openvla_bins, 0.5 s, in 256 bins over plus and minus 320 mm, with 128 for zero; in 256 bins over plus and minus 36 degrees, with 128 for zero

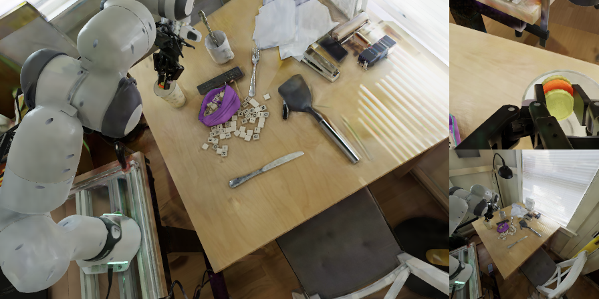R -211 -227 971, -28 83 49, -72 -52 46, 31. Camera 868, -29 -33 -90

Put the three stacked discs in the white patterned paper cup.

128 129 129 128 128 128 0
